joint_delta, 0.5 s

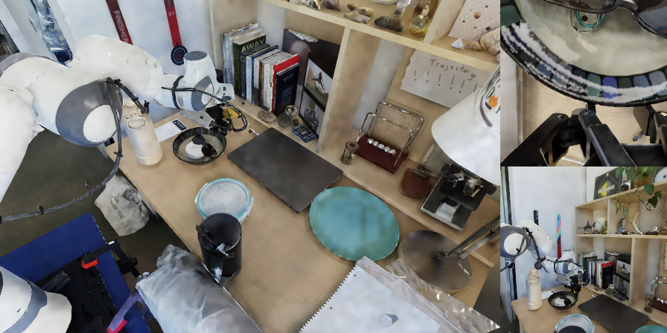R joints 13 52 11 -79 -15 141 17, 732 279 47, 19 5 -98, -21 98 1, 42. Camera 273 -454 744, 44 53 -72, 77 -64 0

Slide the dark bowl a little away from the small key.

R504513502525496483499499
